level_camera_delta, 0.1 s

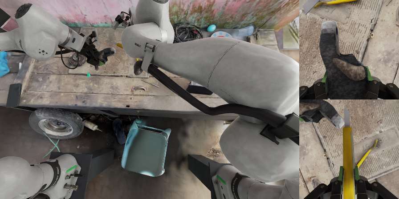R -117 550 447, -39 90 18, 43 1 90, 22. L -308 599 426, 35 93 10, 29 0 -96, 66. Camera 727, -3 96 28, 100 3 0

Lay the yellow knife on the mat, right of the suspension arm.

R486500500501498500478 L494496506500501499460
